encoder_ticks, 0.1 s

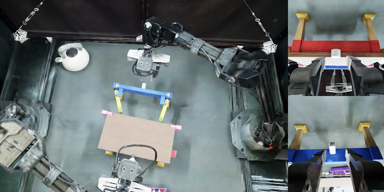R joints -34 37 -30 -153 -97 66, 181 -19 133, -50 5 -87, -15 -99 3, 34. L joints -34 35 -27 38 100 -115, -151 22 160, 67 -11 -73, 16 99 -1, 41. Camera -184 -12 924, 35 0 -94, 4 -100 1
1658,2468,1707,312,943,2799,34,1661,2451,1743,2478,3183,741,41

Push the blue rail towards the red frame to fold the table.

1665,2467,1704,312,960,2793,34,1661,2451,1743,2478,3183,741,42
